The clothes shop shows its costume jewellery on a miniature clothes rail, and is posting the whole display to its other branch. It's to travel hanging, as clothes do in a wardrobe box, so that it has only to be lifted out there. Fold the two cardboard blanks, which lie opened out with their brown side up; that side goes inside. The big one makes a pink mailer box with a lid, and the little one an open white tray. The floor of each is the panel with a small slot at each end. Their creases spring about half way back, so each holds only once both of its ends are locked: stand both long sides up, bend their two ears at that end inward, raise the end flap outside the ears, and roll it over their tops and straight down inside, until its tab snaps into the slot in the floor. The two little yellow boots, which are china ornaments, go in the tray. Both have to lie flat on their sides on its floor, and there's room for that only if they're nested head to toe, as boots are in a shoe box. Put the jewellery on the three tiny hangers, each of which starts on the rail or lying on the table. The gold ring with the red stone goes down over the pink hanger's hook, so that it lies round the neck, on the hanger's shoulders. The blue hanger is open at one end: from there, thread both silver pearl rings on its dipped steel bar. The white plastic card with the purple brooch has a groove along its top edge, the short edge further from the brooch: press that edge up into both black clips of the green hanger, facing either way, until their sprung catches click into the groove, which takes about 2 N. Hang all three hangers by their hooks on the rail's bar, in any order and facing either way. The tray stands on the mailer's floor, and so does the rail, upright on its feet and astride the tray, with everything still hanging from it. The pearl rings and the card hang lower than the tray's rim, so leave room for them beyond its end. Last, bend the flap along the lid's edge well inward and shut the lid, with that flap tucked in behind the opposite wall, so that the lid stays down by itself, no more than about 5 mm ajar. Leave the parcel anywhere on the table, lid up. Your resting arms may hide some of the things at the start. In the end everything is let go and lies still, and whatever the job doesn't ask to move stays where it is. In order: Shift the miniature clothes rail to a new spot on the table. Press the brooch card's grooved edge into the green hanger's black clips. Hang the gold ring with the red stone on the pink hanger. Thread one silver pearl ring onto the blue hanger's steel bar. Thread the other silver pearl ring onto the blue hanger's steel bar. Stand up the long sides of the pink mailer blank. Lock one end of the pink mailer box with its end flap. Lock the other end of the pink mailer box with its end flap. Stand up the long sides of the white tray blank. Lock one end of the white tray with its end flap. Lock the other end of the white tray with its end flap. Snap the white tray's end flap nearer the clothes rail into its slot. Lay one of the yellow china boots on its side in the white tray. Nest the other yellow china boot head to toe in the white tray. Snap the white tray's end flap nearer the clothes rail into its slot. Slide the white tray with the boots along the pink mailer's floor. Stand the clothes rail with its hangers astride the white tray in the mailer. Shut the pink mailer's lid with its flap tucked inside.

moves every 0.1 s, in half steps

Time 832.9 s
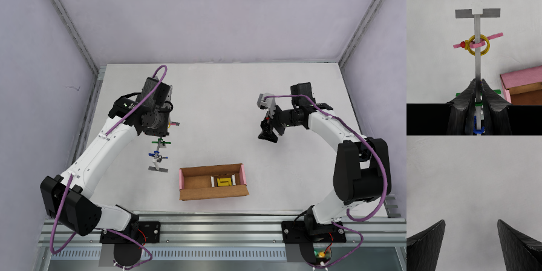C560 R545716378426562525533501594065 L462692362508587549598501482006

L550500478500538500495
L551500476500540500495
L551498476501540498495
L551498476501540498495
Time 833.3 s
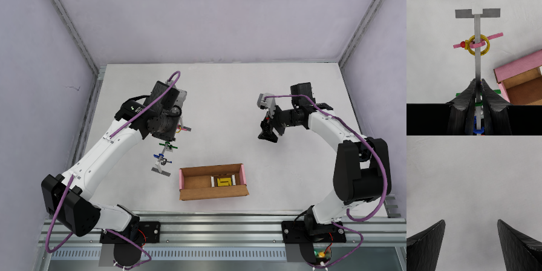C560 R545716378426562525533501594065 L469692359516587547594501465006

L549498475501540498495
L550498474501542498495
L550498474500542500495
L551498472500542500495
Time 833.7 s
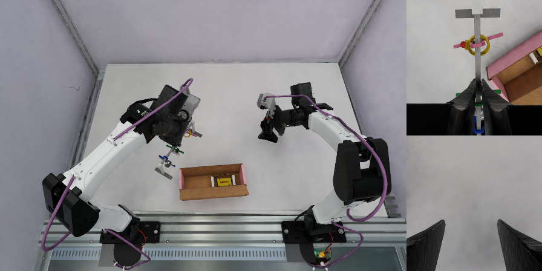C560 R545716378426562525533501594065 L477692355526587543584501445006

L551498472500542500495
L551498472499542497495
L550498474499542497495
L552500475499542497495
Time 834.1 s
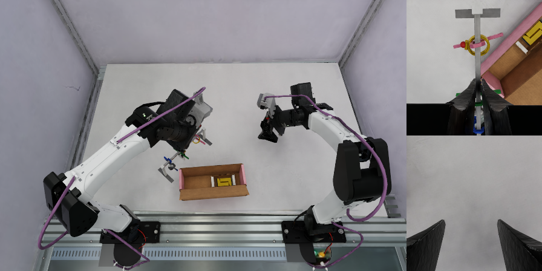C560 R545716378426562525533501594065 L482692350533587537573501432006

L555500474498542499495
L556500475498542499495
L555500474498542499495
L554494476499542497495
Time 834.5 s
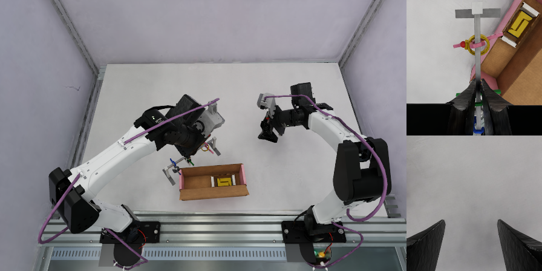C560 R545716378426562525533501594065 L488694345539588529558501418006

L554488476500540496495
L555486474501540494495
L554488471500540496495
L552490470500540496495
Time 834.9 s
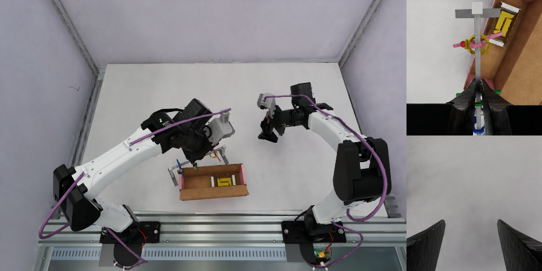C560 R545716378426562525533501594065 L495694340544587520539502408006

L553490473500540496495
L550492474498538496495
L539490481498530496495
L535490483498526496495
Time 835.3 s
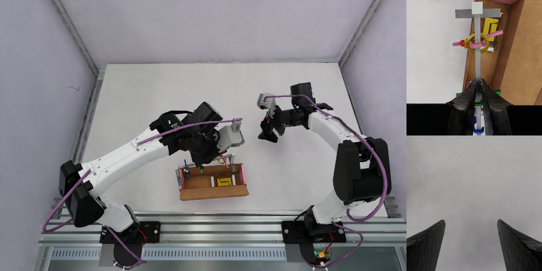C560 R545716378426562525533501594065 L500695337547587513524502403006

L529490482498524496495
L529490482498522496495
L527492481497522498495
L522492485497516498495
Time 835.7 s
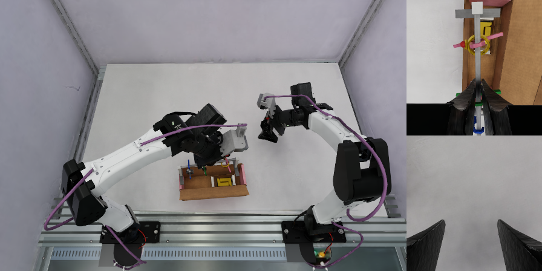C560 R545716378426562525533501594065 L503695335549587509515503401006

L521496487497514498495
L519500488495512497495
L519502488495512497495
L517502491494508499495
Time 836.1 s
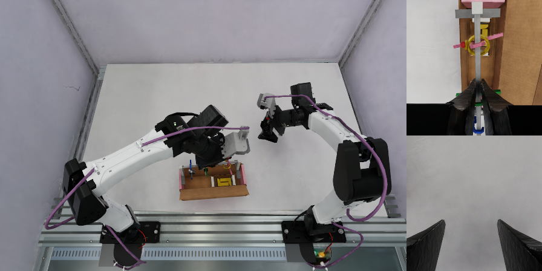C560 R545716378426562525533501594065 L504695334549587507510503401006

L516502493494506499495
L515500495496504500495
L514498496497504498495
L512496495497504498495
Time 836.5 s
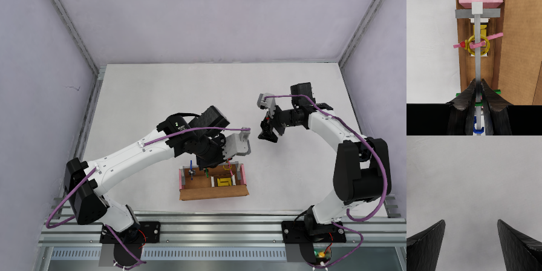C560 R545716378426562525533501594065 L504695333549587506509502400006

L511496497497504498495
L511496497
L508494498
L505494499
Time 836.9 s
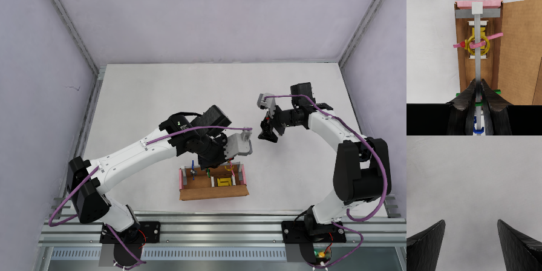C560 R545716378426562525533501594065 L506695333549587505508501400006

L501494498
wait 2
L497502498
L497502498
L497502498
L497502498
hold
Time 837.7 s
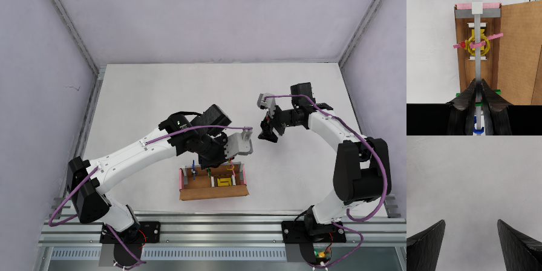C560 R545716378426562525533501594065 L506695333550586504508501400006

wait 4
L499506502
L497510501
L497514501
L496518500
L496522500
L496526500
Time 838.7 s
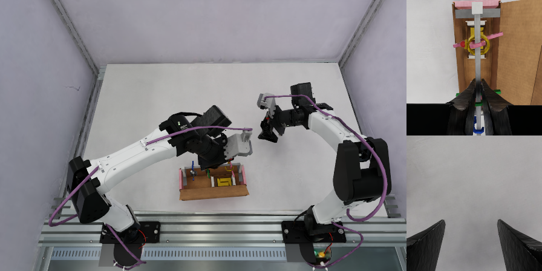C560 R545716378426562525533501594065 L505696333549587504508500400006

L496524502
L498522503
L500520504
L500520504
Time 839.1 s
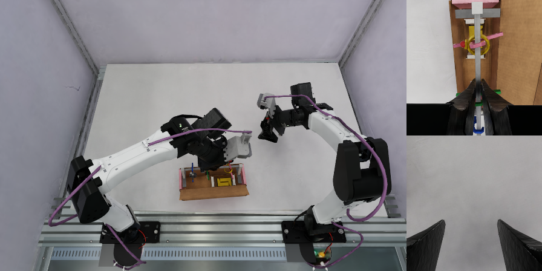C560 R545716378426562525533501594065 L505699332548588503507499400006

L500518504
L500518504
L500518504
L500518504
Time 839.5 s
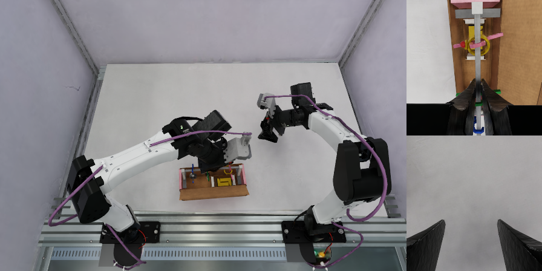C560 R545716378426562525533501594065 L505701332548588503507499400006

L500518504
L500516504
L500512504
L500508504
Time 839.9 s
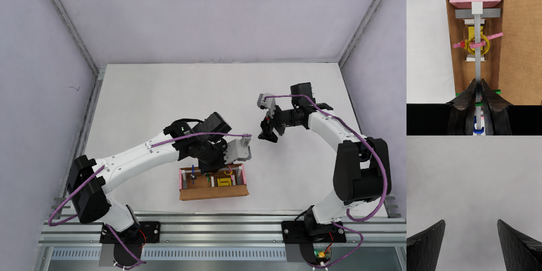C560 R545716378426562525533501594065 L505703332548588503507499400006

L500504504
L498504503
L498504503
hold
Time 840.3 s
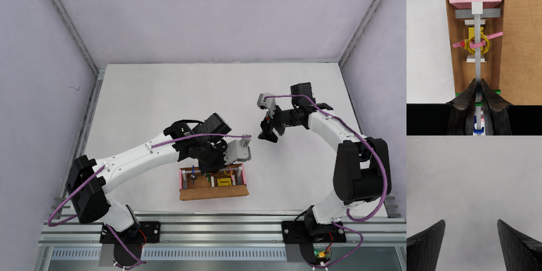C560 R545716378426562525533501594065 L505704332548588503507500400006

hold
L502496501
hold
hold
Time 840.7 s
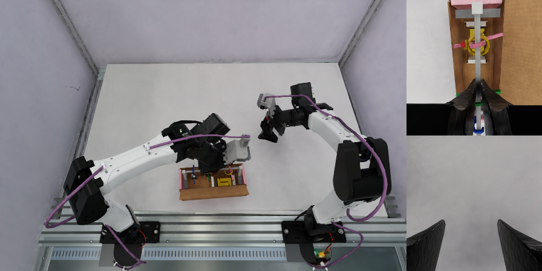C560 R545716378426562525533501594065 L506703333550586504507501400006

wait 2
L498506499
L499508502
L499510502
L501510503
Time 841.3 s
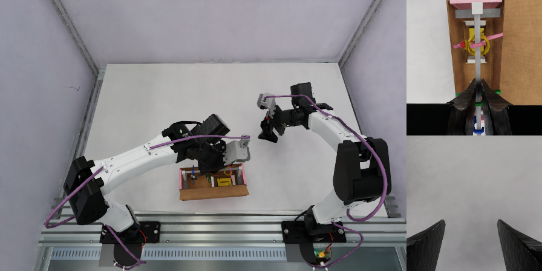C560 R545716378426562525533501594065 L505704332550587504507501400006

L501514503
L501518503
L501522503
L502522504
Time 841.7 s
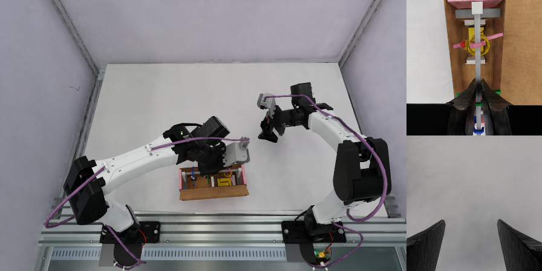C560 R545716378426562525533501594065 L505707332549587504507500400006

L502522504
L504520505
L504520505
L504520505
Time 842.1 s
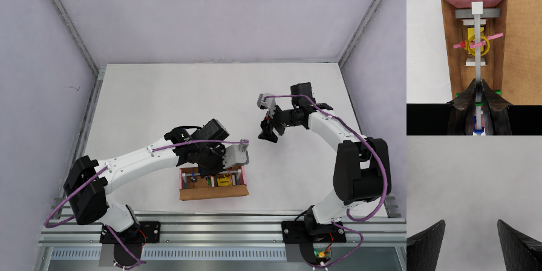C560 R545716378426562525533501594065 L505709332549587504507501400006

L504522505
L504522505
L504518505
L504518505
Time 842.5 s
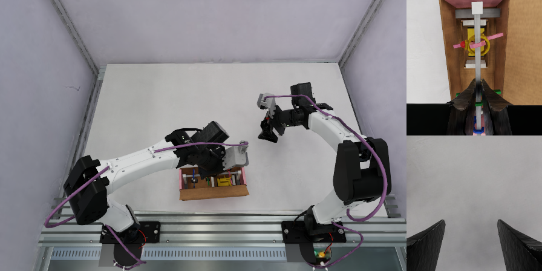C560 R545716378426562525533501594065 L505712332550587504507501400006

L502520504
L502520504
L501516503
L502510504
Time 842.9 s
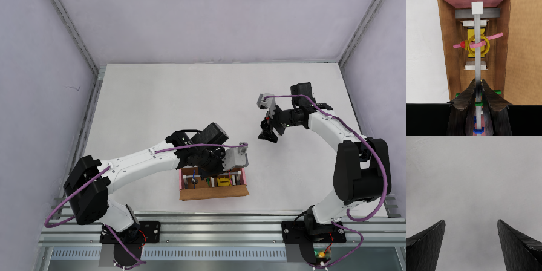C560 R545716378426562525533501594065 L505713332550586505507501400006

L502508504
L501510503
L501510503
L501510503
L499508502
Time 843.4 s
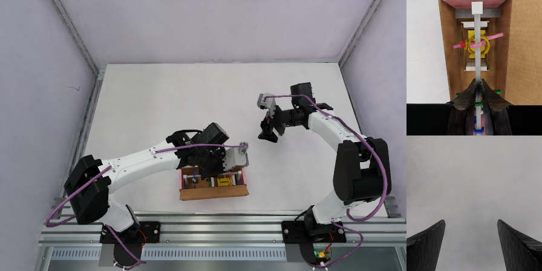C560 R545716378426562525533501594065 L506714333550586504507501400006

L499506502
hold
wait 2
L499504502
L500510500
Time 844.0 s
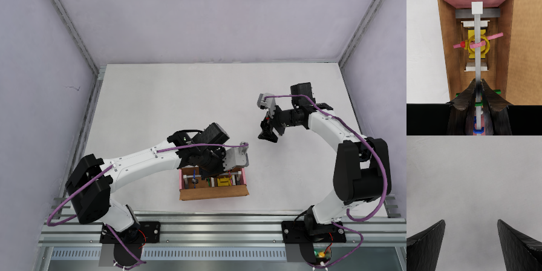C560 R545716378426562525533501594065 L506715333550587504507501400006

L500514500
L501518498
L501516498
L502516501
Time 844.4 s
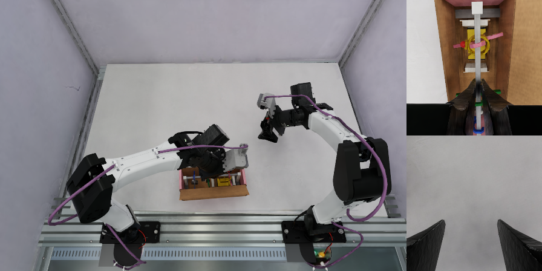C560 R545716378426562525533501594065 L505717333549587504507500400006

L502516501
L502516501
L502514501
L502510501
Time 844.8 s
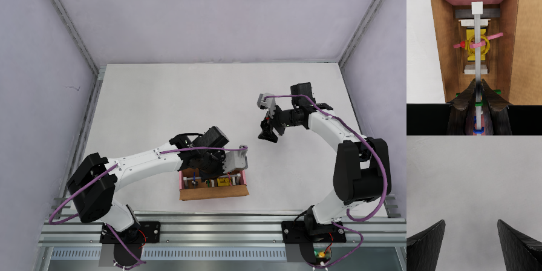C560 R545716378426562525533501594065 L505719333549587504507500400006

L502508501
L502508501
L500508500
L500508500
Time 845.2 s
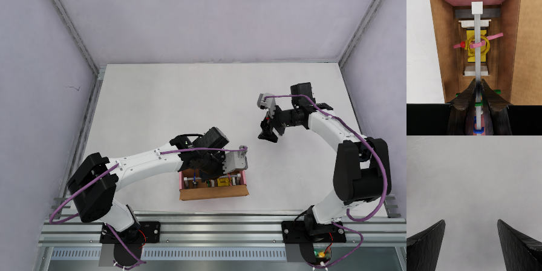C560 R545716378426562525533501594065 L505720333549587504507501400006

L500506500
L501504498
hold
hold
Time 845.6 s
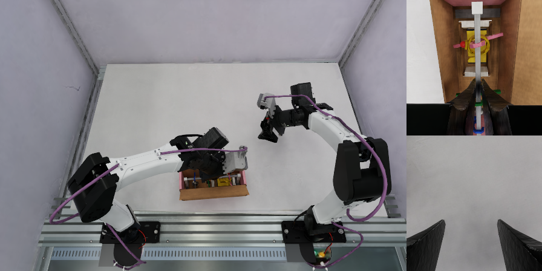C560 R545716378426562525533501594065 L505721333550587504507501400006

hold
hold
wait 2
L500502500500500500519
L500502500500500500519
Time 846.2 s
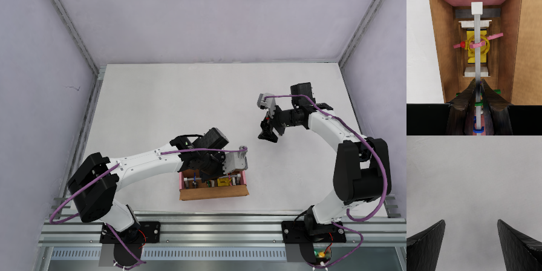C560 R545716378426562525533501594065 L506721333550587504507501400006

L500502500500500500517
L497502498
L495502497
L495502497
L497502498
L497502498
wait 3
L498494499
L498488499
L498482499
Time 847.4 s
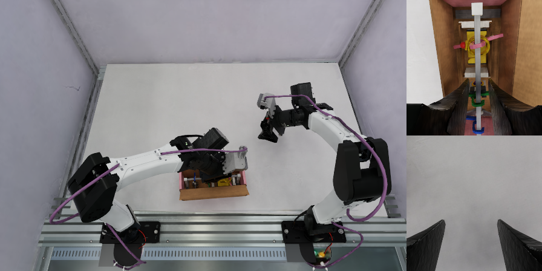C560 R545716378426562525533501594065 L505721333550587504507501400023

L498476499
L502468501
L505462503
L499446506503500495509
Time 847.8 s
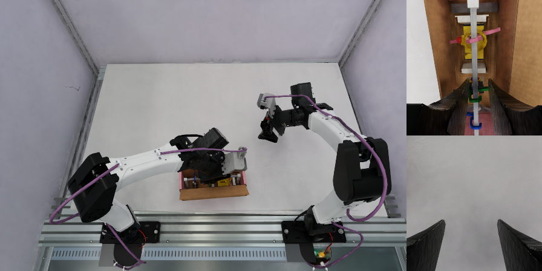C560 R545716378426562525533501594065 L504721332548588503507499400024

L490436506503500495509
L479426504503500495513
L475420504503500495507
L471422502503500495511
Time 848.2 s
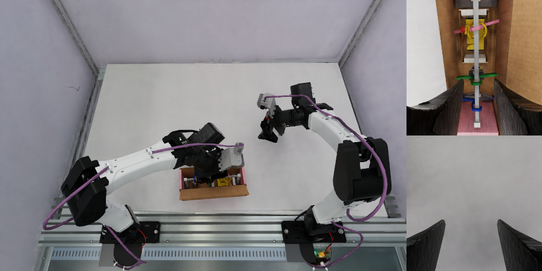C560 R545716378426562525533501594065 L501714332549587503508499400038

L469426501502502497507
L477444500502502497505
L486458501
L496472500
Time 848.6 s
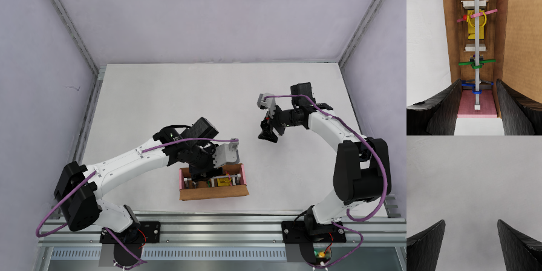C560 R545716378426562525533501594065 L498709332549587503508499400044

L500476500
L502476504
L504474505
L504476505
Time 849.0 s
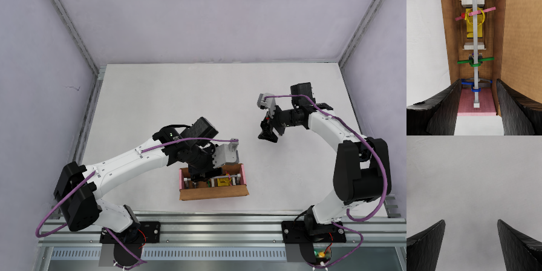C560 R545716378426562525533501594065 L498708332549587503507499400044

L504480505
L501490503
hold
hold
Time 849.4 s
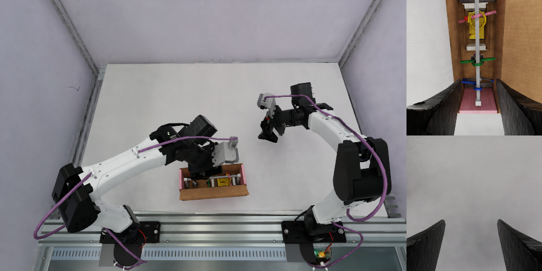C560 R545716378426562525533501594065 L498705332550586504507500400044

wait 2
L479500500500500493509
L459500499501500487509
L438500496501500478516
L432504490502502476510
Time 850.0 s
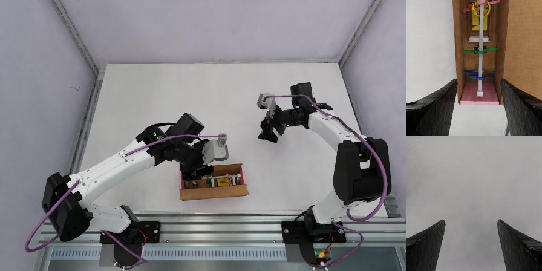C560 R545716378426562525533501594065 L491704333556583506510501400057

L437506489502504473515
L444510488502506473509
L446514489500508472515
L445514487500510472510
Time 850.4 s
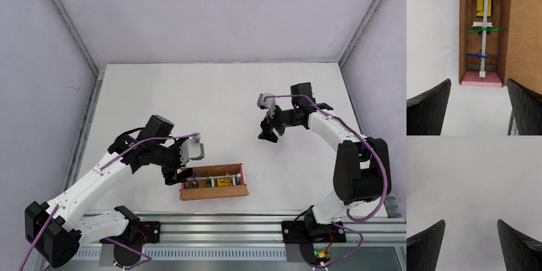C560 R545716378426562525533501594065 L481703333565576509513502401071

L451516485500512472514
L453524477497514473508
L463536472495514474505
L472546469495516474500
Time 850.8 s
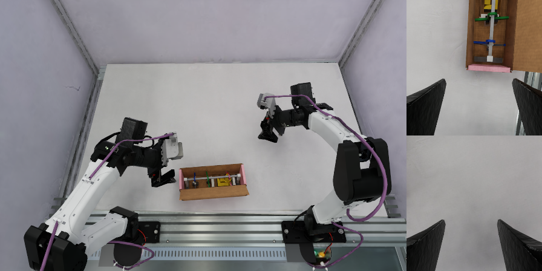C560 R545716378426562525533501594065 L471703334574566513514504401084

L479554469494516471500
L482554471495514469500
L486554473497514466500
L490552473497514466500
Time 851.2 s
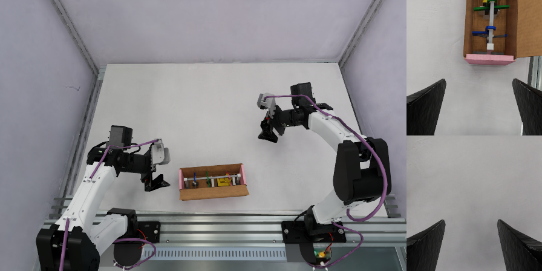C560 R545716378426562525533501594065 L465710334582555513513503401084

L499552474497514470500
L506548474497512473500
L515548474497510477500
L518544478498508480500
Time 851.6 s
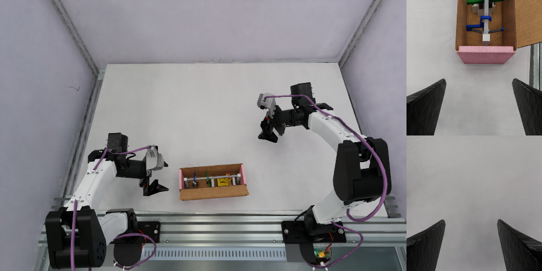C560 R545716378426562525533501594065 L464716332587548510510501401084

L518542485498506483500
L516540488497504485500
L513536489496502486500
L512526488497500489500
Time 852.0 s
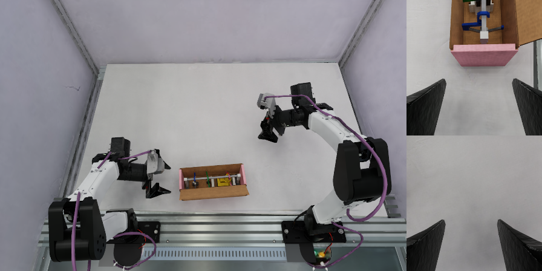C560 R545716378426562525533501594065 L465722332589544508508502400084

L512522488494500490500
L513524486494500490500
L512526484492500490500
L514530480490500489500
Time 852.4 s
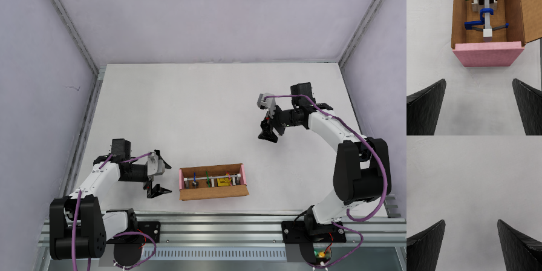C560 R545716378426562525533501594065 L466724333590543510508506401084

L512526479487500490500
L512520479487500490500
L510516478486502492500
L511512477486502492500
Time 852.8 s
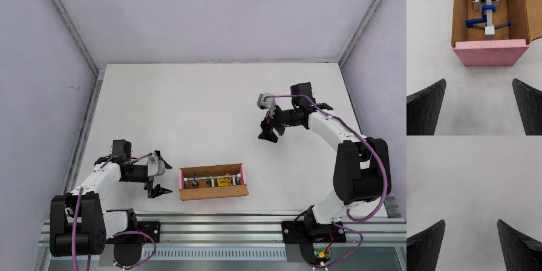C560 R545716378426562525533501594065 L466725333590542510508506401084

L511512474486502492500
L510510476486500492500
L510510476486500492500
L509510477488500493500
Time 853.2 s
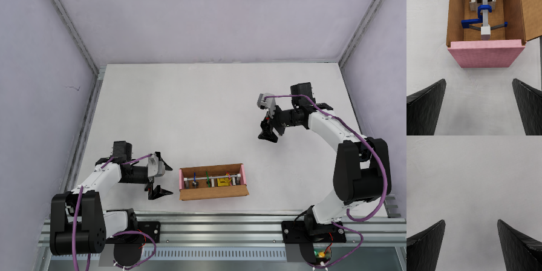C560 R545716378426562525533501594065 L466726332591541509508504400084

L506506485491500495500
L505502491495500497500
hold
hold
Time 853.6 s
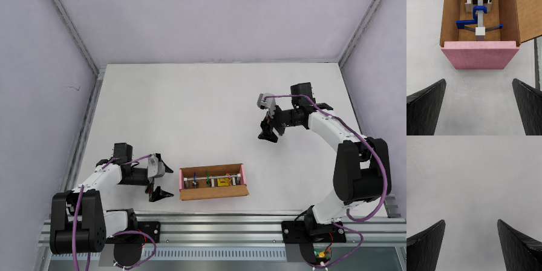C560 R545716378426562525533501594065 L467726331592539508509500400084

hold
L504508500
L512512500
L516516500502502501500
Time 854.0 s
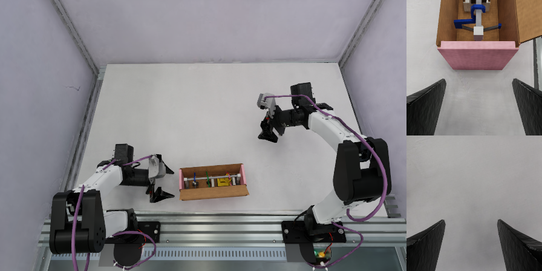C560 R545716378426562525533501594065 L468727330592539508509499400084

L516514505
L512508512
L511508513505500503500
L512510512
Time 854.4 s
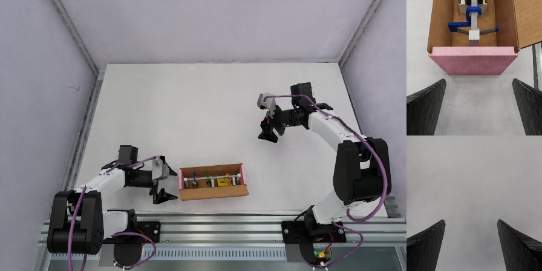C560 R545716378426562525533501594065 L471729329592538506507498400084

L510512511
L506510510
L499508513504498505500
L496504514504498505500
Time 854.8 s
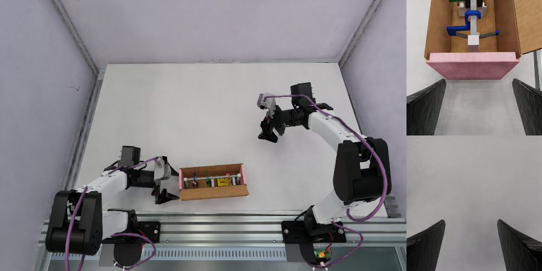C560 R545716378426562525533501594065 L472730329593537506507498400084

L496506511504498505500
L497504510504498505500
L497504510506498506500
L495504509504498505500
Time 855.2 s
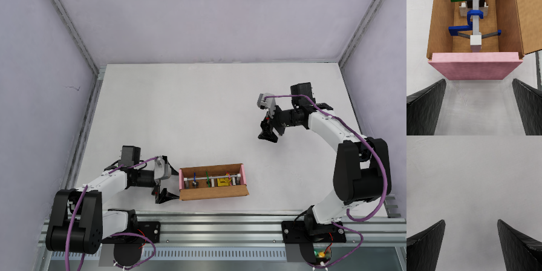C560 R545716378426562525533501594065 L472730330593537506507498400084

L494504506504500505500
L495504504
L496502502
hold
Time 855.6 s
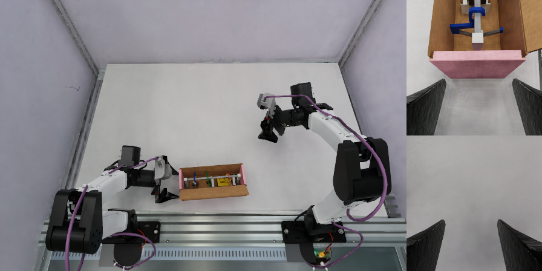C560 R545716378426562525533501594065 L472731330592538507508499400084

hold
hold
hold
hold
